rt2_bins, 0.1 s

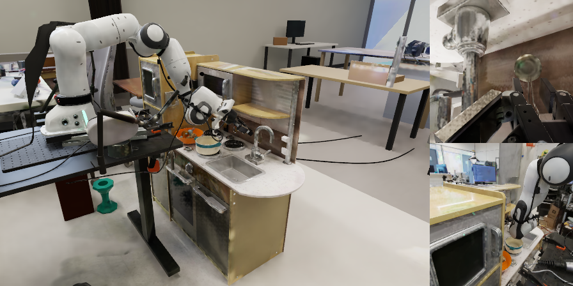R 731 -247 195, 67 -38 -63, 50 87 1, 26. Camera -154 -1280 718, 50 77 -40, 84 -55 0

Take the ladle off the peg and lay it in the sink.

0 128 128 128 128 128 128 179
